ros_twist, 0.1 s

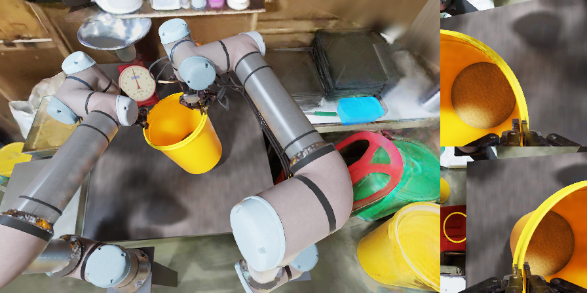R 457 -18 1172, 0 -16 -99, 0 99 -16, 5. L 461 209 1107, 0 -34 -94, 0 94 -34, 4. Camera -96 -49 1800, 54 -3 -84, -7 -100 -1

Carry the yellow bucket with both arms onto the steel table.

right_twist: {linear: {x: -0.001, y: 0.062, z: -0.105}, angular: {x: 0.42, y: 0.02, z: 0.00}}
right_gripper: {position: 0.000}
left_twist: {linear: {x: -0.001, y: 0.077, z: -0.009}, angular: {x: 0.39, y: 0.00, z: 0.00}}
left_gripper: {position: 0.000}
